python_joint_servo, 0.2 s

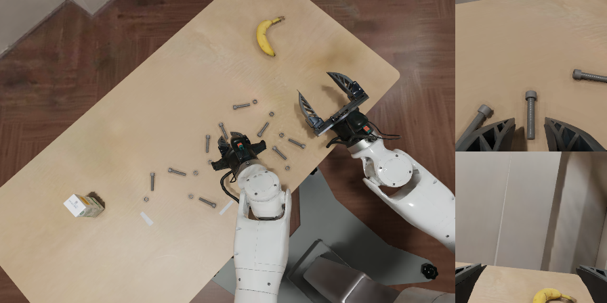R joints -105 -86 90 -105 -7 -5 -8, 504 -234 182, 99 -9 11, -10 -98 16, 79. L joints 44 -73 -15 -70 -70 19 33, 590 -20 35, 75 -26 -61, -34 -94 0, 24. Camera 409 138 892, 17 -15 -97, -69 -73 -1
right.servo_j([-1.831, -1.508, 1.569, -1.836, -0.118, -0.086, -0.147])
right.gripper.move(0.079)
left.servo_j([0.761, -1.270, -0.266, -1.226, -1.216, 0.328, 0.577])
left.gripper.move(0.024)

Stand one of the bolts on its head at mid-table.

left.gripper.move(0.021)
